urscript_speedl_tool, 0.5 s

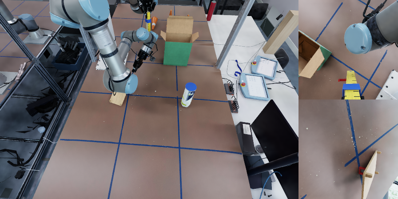R -122 864 881, -50 69 -52, -23 -68 -69, 40. L -11 574 1154, 4 99 -11, -88 -1 -48, 23. Camera 995, 0 82 57, 100 0 0

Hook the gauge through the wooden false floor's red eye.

speedl(in_tool([0.010, -0.013, 0.088, -0.43, -0.24, 0.21]), a=5) # right
rq_move(138) # right
speedl(in_tool([0.001, 0.000, -0.011, 0.01, -0.04, -0.01]), a=5) # left
rq_move(254) # left
